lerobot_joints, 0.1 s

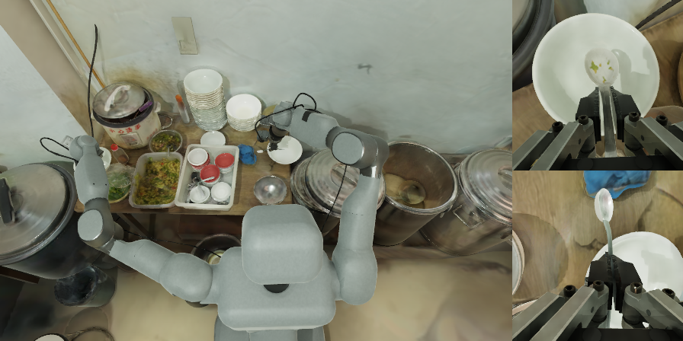R joints 65 83 -117 72 86 -30 -44, 610 -29 138, 20 11 -97, 97 -15 18, 5. L joints -21 -28 46 -38 -129 38 -47, 604 793 113, 39 40 -83, 86 -48 17, 10. Camera -144 43 1189, 52 0 -85, -3 -100 -1
{"right_j1.pos": 65.4, "right_j2.pos": 83.4, "right_j3.pos": -116.9, "right_j4.pos": 72.1, "right_j5.pos": 85.6, "right_j6.pos": -30.0, "right_j7.pos": -43.7, "right_grip.pos": 5, "left_j1.pos": -20.8, "left_j2.pos": -27.9, "left_j3.pos": 46.3, "left_j4.pos": -38.3, "left_j5.pos": -128.6, "left_j6.pos": 38.2, "left_j7.pos": -47.2, "left_grip.pos": 10}

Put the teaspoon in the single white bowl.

{"right_j1.pos": 64.3, "right_j2.pos": 82.8, "right_j3.pos": -117.6, "right_j4.pos": 69.9, "right_j5.pos": 82.4, "right_j6.pos": -29.3, "right_j7.pos": -45.6, "right_grip.pos": 0, "left_j1.pos": -20.7, "left_j2.pos": -27.9, "left_j3.pos": 46.3, "left_j4.pos": -38.2, "left_j5.pos": -128.7, "left_j6.pos": 38.2, "left_j7.pos": -47.2, "left_grip.pos": 0}
